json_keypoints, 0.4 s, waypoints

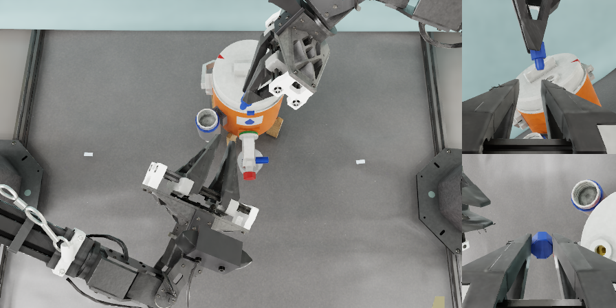R 97 -30 289, -34 63 -70, 90 -1 -44, 15. L 23 3 277, 92 -37 10, -28 -83 -48, 16. Camera -145 -12 810, 28 1 -96, 2 -100 0
{"right": {"points": [138.2, -105.5, 372.8, 81.8, -30.3, 296.3, 112.8, -30.5, 281.0]}, "left": {"points": [-88.5, 47.0, 265.5, 17.4, -12.1, 268.4, 27.6, 17.8, 285.6]}}

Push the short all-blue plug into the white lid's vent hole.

{"right": {"points": [133.9, -84.0, 389.7, 100.5, -30.1, 287.4, 120.0, -29.9, 283.1]}, "left": {"points": [-89.4, 45.6, 263.5, 16.9, -12.8, 266.4, 26.6, 16.4, 283.6]}}
